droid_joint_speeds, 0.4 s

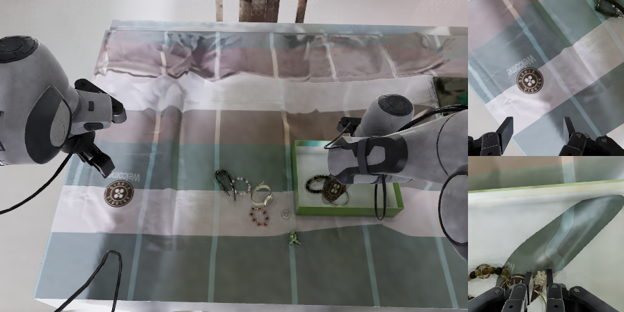R joints -10 23 7 -133 -6 155 5, 519 -319 29, 0 0 -100, -6 -100 0, 19. L joints 6 -19 -6 -144 -2 125 36, 426 308 256, 0 0 -100, -58 -82 0, 63. Camera 69 -7 964, 48 1 -88, 3 -100 0

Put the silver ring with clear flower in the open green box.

[0.00, 0.02, 0.00, 0.01, -0.01, 0.02, 0.00, 1.00, 0.00, 0.00, 0.00, 0.00, 0.00, 0.00, 0.00, 0.30]
